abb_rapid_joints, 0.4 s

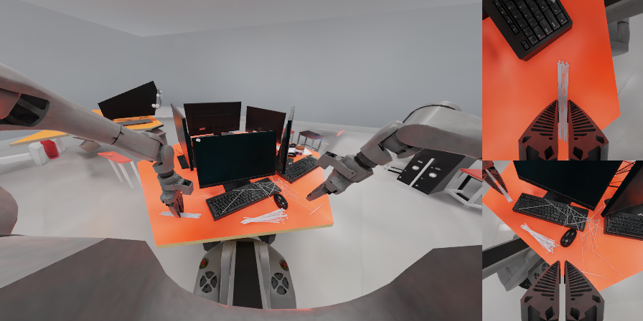R joints -70 -86 -4 -128 62 -74 34, 188 -275 159, 27 30 -91, 74 -67 0, 10. L joints -34 51 153 -103 -35 24 -43, 206 331 15, 0 0 -100, -100 7 0, 22. Base. Camera -241 25 587, 86 0 -50, 1 -100 1
T_ROB_R: MoveAbsJ [-70.3,-85.6,-3.8,-128.0,61.8,-74.1,33.9], vmax, fine, tool0;
T_ROB_R: g_MoveTo 10.3;
T_ROB_L: MoveAbsJ [-33.7,51.5,153.1,-103.2,-35.3,24.3,-42.5], vmax, fine, tool0;
T_ROB_L: g_MoveTo 22.5;
Set_base [0.0,0.0,0.0];

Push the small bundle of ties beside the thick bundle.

T_ROB_R: g_MoveTo 11.2;
T_ROB_L: MoveAbsJ [-33.7,51.5,153.1,-103.2,-35.3,24.3,-42.4], vmax, fine, tool0;
T_ROB_L: g_MoveTo 14.9;
